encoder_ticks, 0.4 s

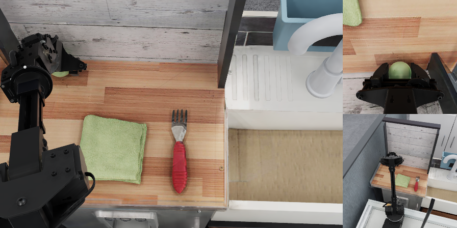R joints 21 32 4 -9 32 26, 405 144 162, 34 6 -94, -4 100 4, 40. Camera 82 -69 904, 33 3 -94, 9 -100 0
2289,2408,2094,1949,2408,2344,40

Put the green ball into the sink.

2225,2296,2137,2010,2496,2230,27
